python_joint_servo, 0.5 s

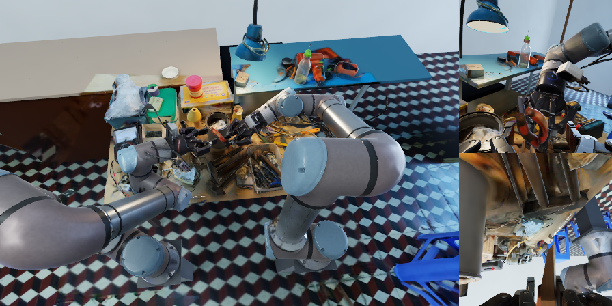R joints 84 -81 111 -77 -36 -133, 405 5 202, -31 85 -42, -95 -30 9, 26. L joints 58 -95 149 -213 -119 180, 384 65 279, 44 -84 -32, -84 -51 18, 64. Camera -118 30 1006, 50 -3 -86, -8 -100 -1
right.servo_j([1.459, -1.414, 1.944, -1.339, -0.637, -2.325])
right.gripper.move(0.026)
left.servo_j([1.010, -1.659, 2.594, -3.719, -2.070, 3.135])
left.gripper.move(0.064)

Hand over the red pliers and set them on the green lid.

right.servo_j([1.453, -1.340, 1.852, -1.159, -0.648, -2.575])
right.gripper.move(0.000)
left.servo_j([0.985, -1.624, 2.581, -3.747, -2.047, 3.124])
